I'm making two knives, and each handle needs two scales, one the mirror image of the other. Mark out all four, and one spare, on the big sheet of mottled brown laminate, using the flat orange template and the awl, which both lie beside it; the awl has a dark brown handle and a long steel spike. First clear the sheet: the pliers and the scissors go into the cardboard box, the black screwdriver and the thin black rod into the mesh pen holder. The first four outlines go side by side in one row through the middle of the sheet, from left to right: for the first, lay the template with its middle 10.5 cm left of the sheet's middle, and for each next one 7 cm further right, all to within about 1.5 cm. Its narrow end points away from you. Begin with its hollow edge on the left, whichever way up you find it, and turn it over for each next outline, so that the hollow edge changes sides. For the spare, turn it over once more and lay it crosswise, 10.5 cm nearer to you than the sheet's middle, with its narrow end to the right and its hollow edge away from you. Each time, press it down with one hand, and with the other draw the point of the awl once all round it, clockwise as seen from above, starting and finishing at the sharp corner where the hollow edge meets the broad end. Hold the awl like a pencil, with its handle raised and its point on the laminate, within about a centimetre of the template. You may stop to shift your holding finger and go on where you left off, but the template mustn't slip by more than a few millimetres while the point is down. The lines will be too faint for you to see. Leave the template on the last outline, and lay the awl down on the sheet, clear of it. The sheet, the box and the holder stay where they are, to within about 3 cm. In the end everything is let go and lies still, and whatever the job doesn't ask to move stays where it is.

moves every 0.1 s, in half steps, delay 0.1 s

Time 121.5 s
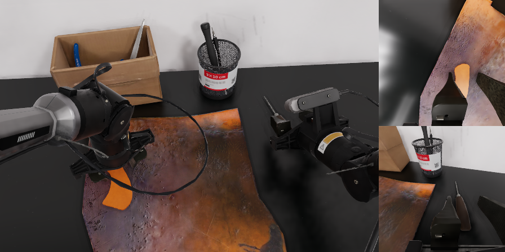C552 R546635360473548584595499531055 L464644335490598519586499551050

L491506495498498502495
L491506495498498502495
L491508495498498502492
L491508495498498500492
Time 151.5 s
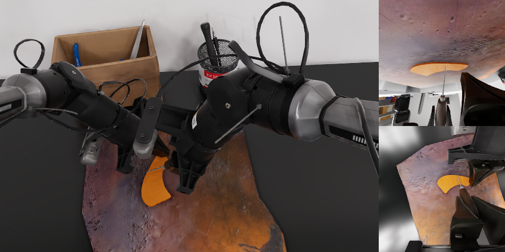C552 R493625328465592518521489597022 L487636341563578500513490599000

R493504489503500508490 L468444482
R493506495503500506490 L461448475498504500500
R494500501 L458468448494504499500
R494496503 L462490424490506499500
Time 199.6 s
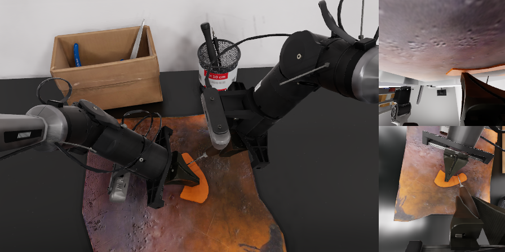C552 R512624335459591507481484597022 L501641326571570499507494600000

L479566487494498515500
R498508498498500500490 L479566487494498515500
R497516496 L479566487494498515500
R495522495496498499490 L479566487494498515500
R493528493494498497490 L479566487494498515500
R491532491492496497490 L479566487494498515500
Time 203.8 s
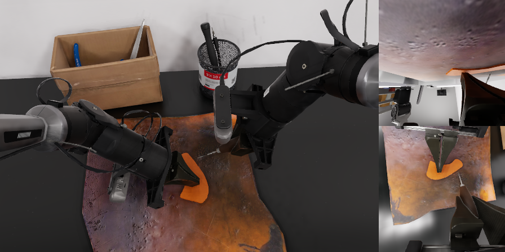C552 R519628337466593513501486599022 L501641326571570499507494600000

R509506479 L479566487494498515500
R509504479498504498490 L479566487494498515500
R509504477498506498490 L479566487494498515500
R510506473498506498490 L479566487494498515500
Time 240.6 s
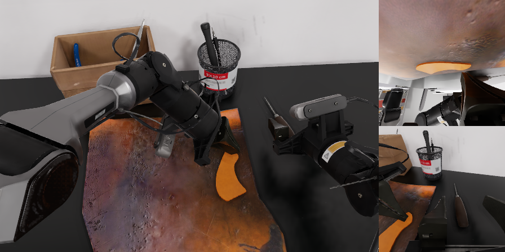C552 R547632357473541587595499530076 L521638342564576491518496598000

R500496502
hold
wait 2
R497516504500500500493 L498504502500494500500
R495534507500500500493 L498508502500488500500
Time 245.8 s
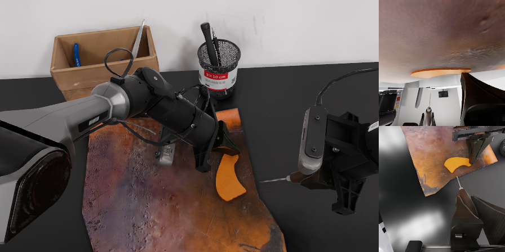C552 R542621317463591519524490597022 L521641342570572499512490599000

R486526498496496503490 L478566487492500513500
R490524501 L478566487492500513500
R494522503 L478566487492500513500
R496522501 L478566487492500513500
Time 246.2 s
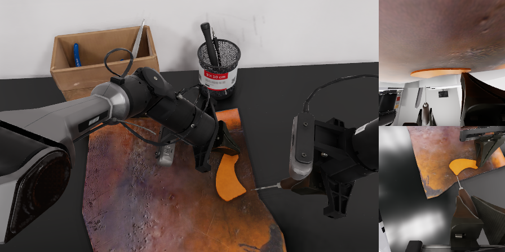C552 R540623317461591517522491597022 L521641342570572499512490599000

R496516499 L478566487492502513500
R498512500 L478566487492502513500
R498512500 L478566487492500513500
R498512498 L476568485492500513500
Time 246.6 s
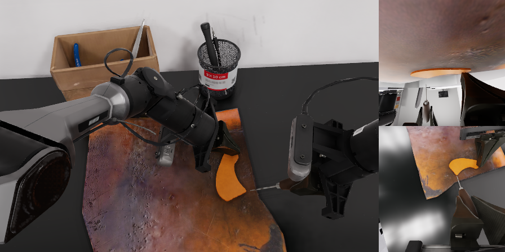C552 R540624317461591517522491597022 L521641342570572499512490599000

R498510498 L476570485492502513500
R498508498 L478566487492500513500
R498504500 L478566487492500513500
L478566487492500513500
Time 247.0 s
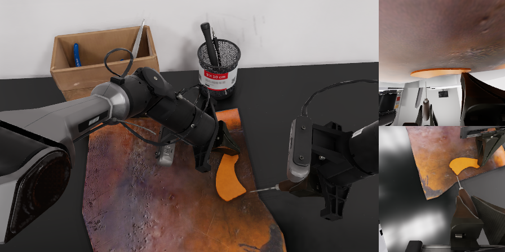C552 R540625317461591517523492597022 L521641342570572499512490599000

L477566489492500513500
L478566487492500513500
L478566487492502513500
R503504506500498498490 L478568487492502513500
R506508513500496498490 L478568487492500513500
R506506513 L476568485492500513500
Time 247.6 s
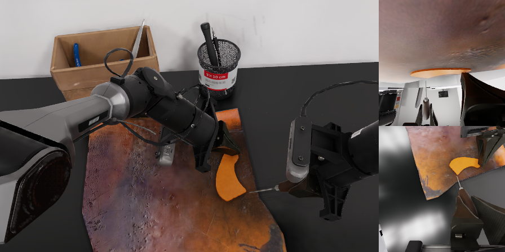C552 R540627317461591515521493597022 L521641342570572499512490599000

R507504509 L476568485492500513500
R507502505 L478566487492500513500
R502496498504500501490 L478566487492500513500
R495492493502500498490 L478566487492500513500
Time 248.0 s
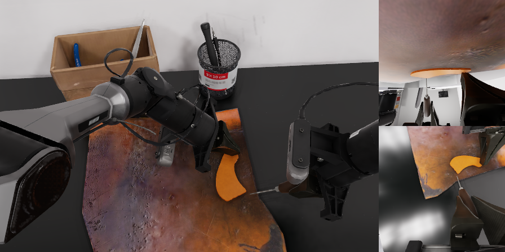C552 R541627317461591515520492598022 L521641342570572499512490599000

R495492493 L478566487492500513500
R491492491 L478566487492502513500
R487492490 L478566487492500513500
R483492490 L478566487492500513500
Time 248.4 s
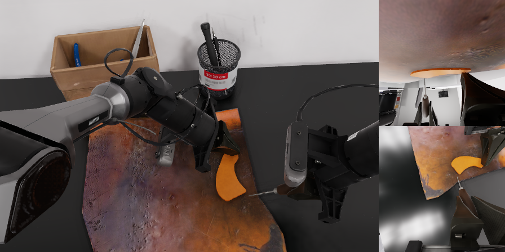C552 R539627316462591515520492598022 L521641342570572499512490599000

R481492491 L476568487492500513500
R481492491 L478566487492502513500
R481492491 L478566487492502513500
R483492490 L478566487492500513500
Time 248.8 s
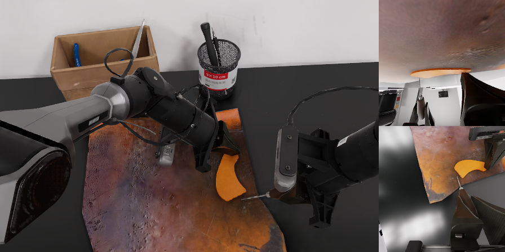C552 R535627314462591515520492598022 L521641342570572499512490599000

R483492490 L476568485492500513500
R483494494 L476570485492500513500
R480494497 L478566487492500513500
R482496502 L477566489492500513500
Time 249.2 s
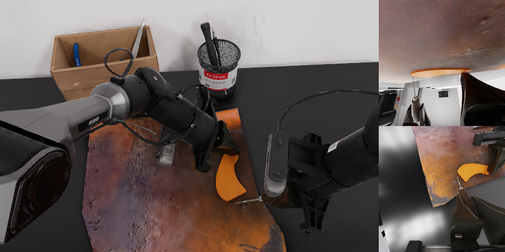C552 R532627313462591515520492598022 L521641342570572499512490599000

R483498504 L478566487492500513500
R483498508 L478566487492500513500
R484498512 L478568487492502513500
R484498512500500500490 L478566487492502513500
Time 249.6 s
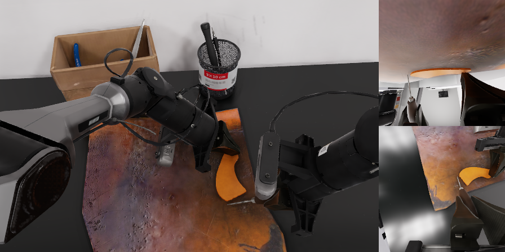C552 R529627313462591516520492598022 L521641342570572499512490599000

R484498512498500498490 L478568487492500513500
R484498514 L476568485492500513500
R484498516 L476568485492500513500
R491498511 L478566487492500513500
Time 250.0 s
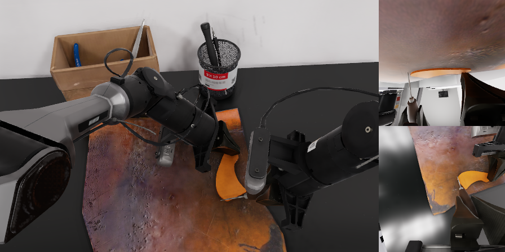C552 R527627315462591516521492598022 L521641342570572499512490599000

R492498513 L478566487492500513500
R492498515 L478566487492500513500
R495498520 L478566487492500513500
R499498522498502498490 L478566487492500513500
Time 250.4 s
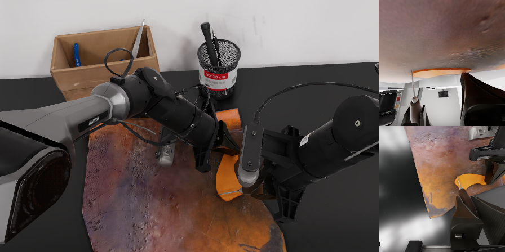C552 R525627318462591516521491597022 L521641342570572499512490599000

R502498518 L478566487492502513500
R503498521 L478566487492502513500
R503498523 L478566487492500513500
R506498517 L476568485492500513500
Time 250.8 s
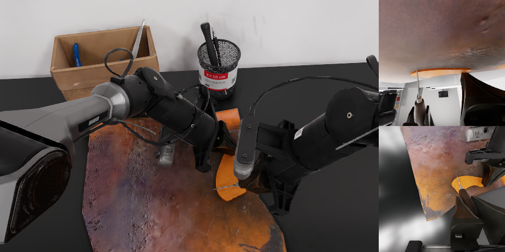C552 R524627321462591516521491597022 L521641342570572499512490599000

R506498519496500497490 L476568485492502513500
R507498521 L478566487492502513500
R509498525 L478566487492500513500
R509498525499502496490 L478568487492500513500
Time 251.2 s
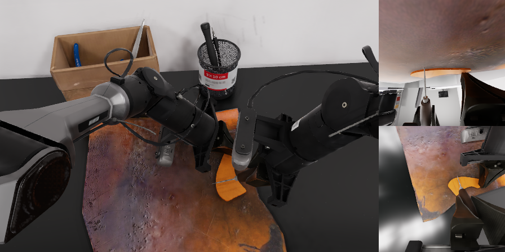C552 R524627324462591515521493597022 L521641342570572499512490599000

R509498525 L476568485492500513500
R511498526499500496490 L478566487492500513500
R513498526499498496490 L478566487492500513500
R513498524 L478566487492500513500
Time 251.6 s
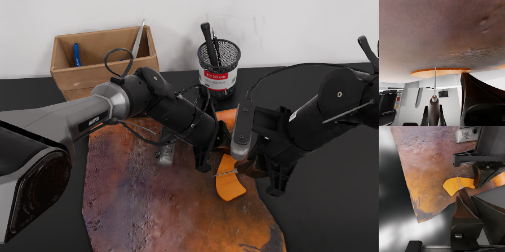C552 R525627328463592515521492597022 L521641342570572499512490599000

R513498524 L478566487492500513500
R515500522 L477566489492500513500
R514500516 L478566487492502513500
R514498516 L478566487492502513500
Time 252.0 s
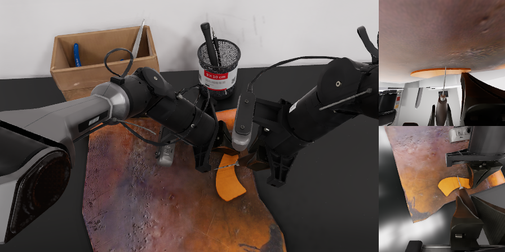C552 R526627331464592515521492597022 L521641342570572499512490599000

R514498516 L476568485492502513500
R512498514 L476568485492500513500
R505500505 L476570485492500513500
R498502498 L478566487492500513500
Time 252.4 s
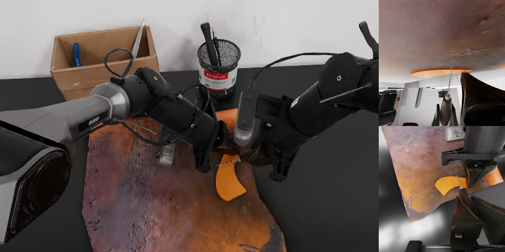C552 R526628332464592515521493597022 L521641342570572499512490599000

R497504496500498500490 L478566487492500513500
R497504496 L477566489492500513500
R501504496 L478566487492500513500
R501504496 L478566487492500513500
R501504496 L478568487492502513500
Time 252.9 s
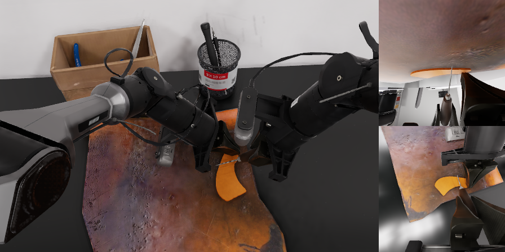C552 R526628332464592515521492598022 L521641342570572499512490599000

R501504496 L478566487492502513500
R501504496 L478568487492502513500
R501502496 L476568485492500513500
R501502496 L476568485492500513500
R501502496 L476568485492500513500
R501502496 L478566487492500513500
R501502496 L478566487492500513500
R501502496 L478566487492500513500
L478566487492500513500
L478566487492500513500
L478566487492502513500
L478566487492502513500
R500482498 L478566487492500513500
R500462498 L476568485492500513500
R500462498 L476568485492500513500
R501466504 L478566487492500513500
R498470514 L491518495492500513500
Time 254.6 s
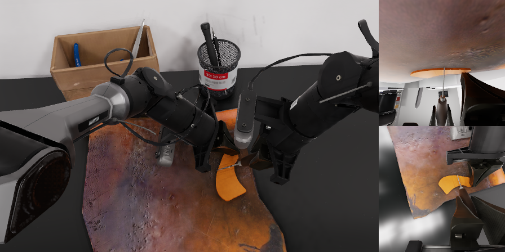C552 R526627329465593511518495598022 L521641342570572499512490599000

R498470518506504503490 L506468503492500513500
R497470520508504503490 L502460498492502513500
R497470520507504505490 L500452498495502507500
R497482510508502503490 L492438497
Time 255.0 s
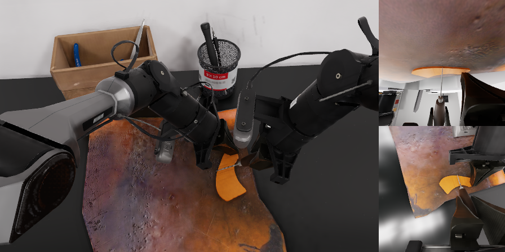C552 R526625330465593512519494598022 L520640342564577496512496599000

R499496496506502501490 L488426500
R499502494 L479418493
R499504496 L472418486503502496500
L471440460502504498500
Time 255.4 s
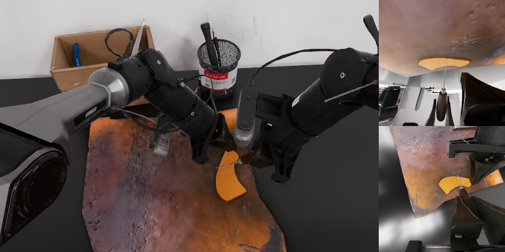C552 R526624329465593513519493598022 L517633341564577495513496599000

L474464434500508498500
L480480423500510498500
L488484426501510494500
L509494451503506492500
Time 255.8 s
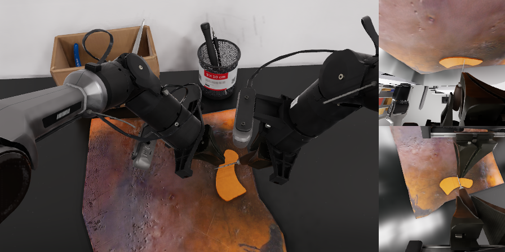C552 R525624329465593514519493598022 L511632329562578489517501599000

L526506471505504493500
L534510488507502495500
L535512497505502495500
L526514501
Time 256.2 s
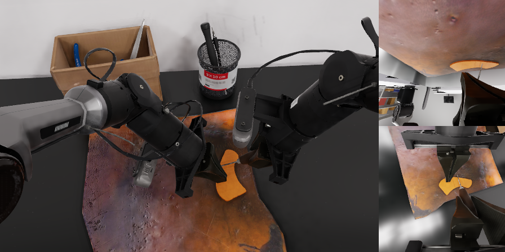C552 R525625330465592514520492598022 L514636325563577489519499598000

L518514502
L514506504
L512500504
L512498504
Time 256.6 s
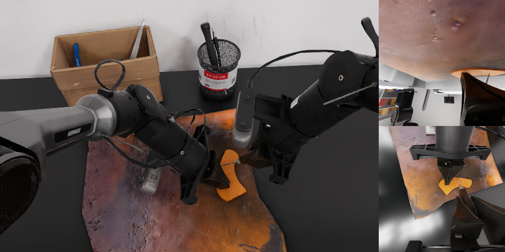C552 R525625330465592514520492598022 L515641325563577489519499598000

L512500504
L504512501
L498526498
L491542493
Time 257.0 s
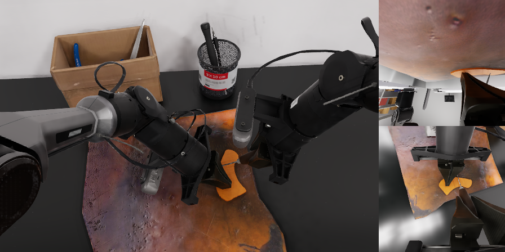C552 R525625330465592514520492598022 L515641325565575489519498598000

L485556490
L481564489
L479572489499498508500
L481570491499498510500
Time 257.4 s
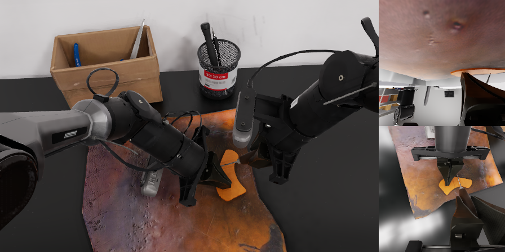C552 R525625330465592514520492598022 L515641325569571490519495598000

L481568491498498512500
L481568491498498514500
L481568491498498516500
L481568491498498516500
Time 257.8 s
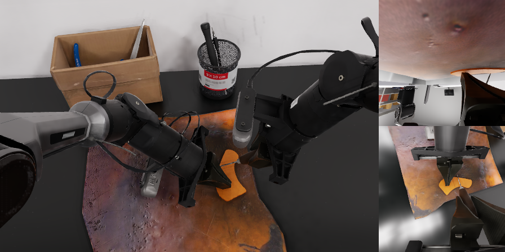C552 R525625330465592514520492598022 L515641325570570490519495598000

L481568491498498516500
L481568491498498516500
L481568491498498516500
R500508500 L481568491498498516500
R500516502498502500490 L481568491498498516500
R500524502 L481568491498498516500
R499528504496502499490 L481568491498498516500
R500528502 L481568491498498516500
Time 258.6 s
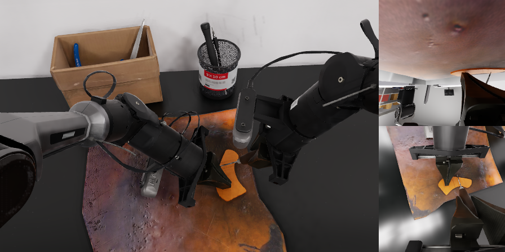C552 R526626330465593515521492598022 L515641325570570490519495598000

R496526497 L481568491498498516500
R495524495 L481568491498498516500
R502518502496500499490 L481568491498498516500
R509516507 L481568491498498516500
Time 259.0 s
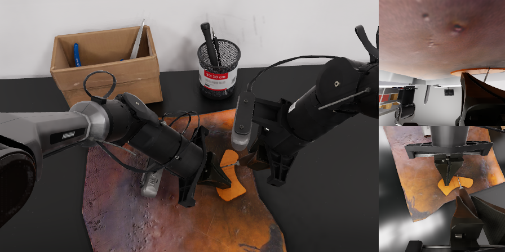C552 R525627330465592515522492597022 L515641325570570490519495598000

R513514512495500495490 L481568491498498516500
R513514510495500495490 L481568491498498516500
R515514512495500495490 L481568491498498516500
R516514514495498495490 L481568491498498516500
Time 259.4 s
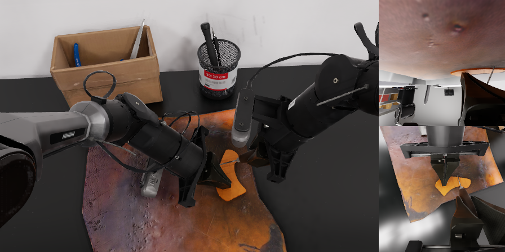C552 R526627333466593516521491597022 L515641325570570490519495598000

R518514516493498495490 L481568491498498516500
R518514518493498495490 L481568491498498516500
R518512518495498495490 L481568491498498516500
R516514516495498495490 L481568491498498516500
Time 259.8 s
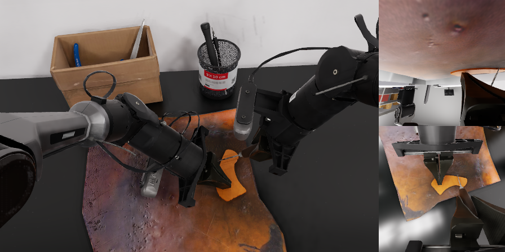C552 R528627336467593515521492597022 L515641325570570490519495598000

R518514516495498495490 L481568491498498516500
R518514518495498495490 L481568491498498516500
R518514518495498495490 L481568491498498516500
R518514518495498495490 L481568491498498516500
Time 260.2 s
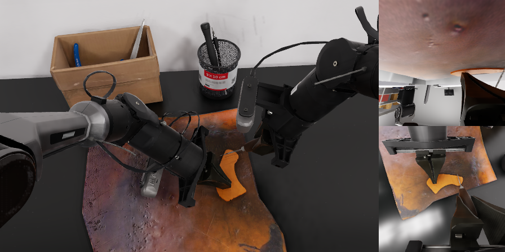C552 R529627339468594514521492598022 L515641325570570490519495598000

R518514518495498495490 L481568491498498516500
R518514518495498495490 L481568491498498516500
R522514517495498495490 L481568491498498516500
R524514515495498495490 L481568491498498516500
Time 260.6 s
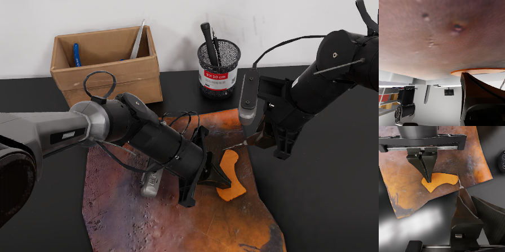C552 R530627342469594514520492598022 L515641325570570490519495598000

R521514509 L481568491498498516500
R522512501 L481568491498498516500
R525506497496498497490 L481568491498498516500
R525506495 L481568491498498516500
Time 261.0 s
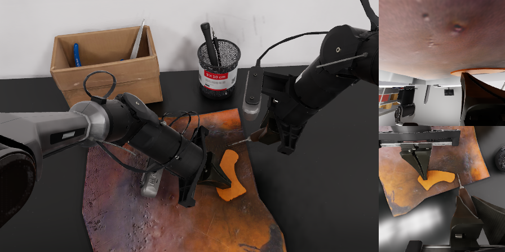C552 R533627344469594514520492598022 L515641325570570490519495598000

R527506493 L481568491498498516500
R530506490498498498490 L481568491498498516500
R530506486 L481568491498498516500
R528506484 L481568491498498516500
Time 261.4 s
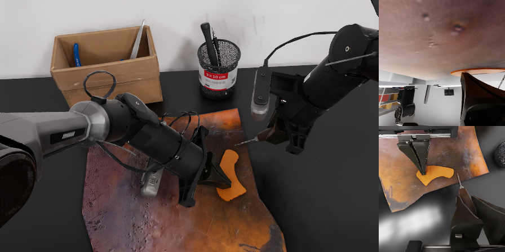C552 R536628343470594514520492598022 L515641325570570490519495598000

R520506486 L481568491498498516500
R516506484 L481568491498498516500
R516506482 L481568491498498516500
R515504482496502499490 L481568491498498516500
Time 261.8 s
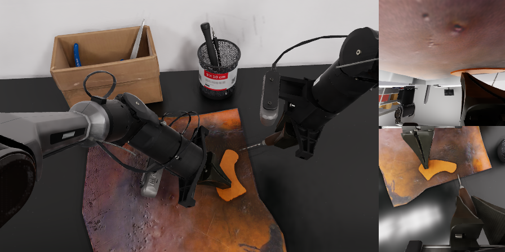C552 R539628340471595514519492598022 L515641325570570490519495598000

R509506481 L481568491498498516500
R503506478498498500490 L481568491498498516500
R501506476 L481568491498498516500
R499506476498498498490 L481568491498498516500
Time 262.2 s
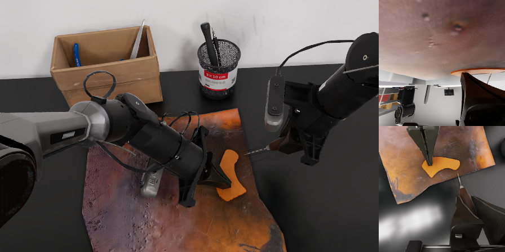C552 R540628337471595513519492598022 L515641325570570490519495598000

R497506473496500497490 L481568491498498516500
R493506475 L481568491498498516500
R489504476 L481568491498498516500
R488504480 L481568491498498516500
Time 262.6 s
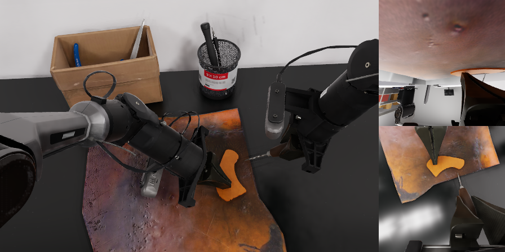C552 R539628334472595513520493598022 L515641325570570490519495598000

R489504478 L481568491498498516500
R491506477 L481568491498498516500
R493506477 L481568491498498516500
R497506477 L481568491498498516500
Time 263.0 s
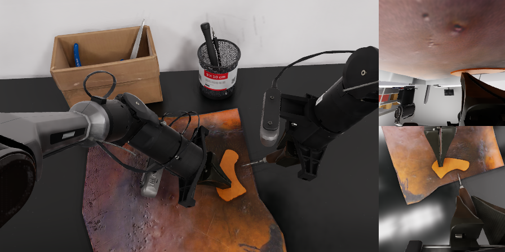C552 R537628331472595513519493598022 L515641325570570490519495598000

R501506476 L481568491498498516500
R503506474 L481568491498498516500
R505506474496500497490 L481568491498498516500
R506506473 L481568491498498516500
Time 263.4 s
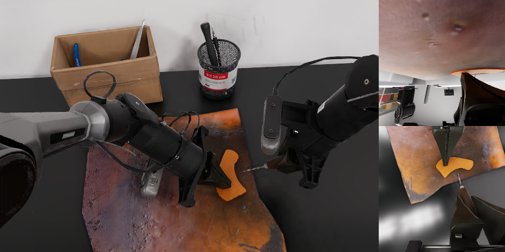C552 R538628328472595513520492598022 L515641325570570490519495598000

R507506475 L481568491498498516500
R511506477498498498490 L481568491498498516500
R515506480 L481568491498498516500
R517506480499496496490 L481568491498498516500
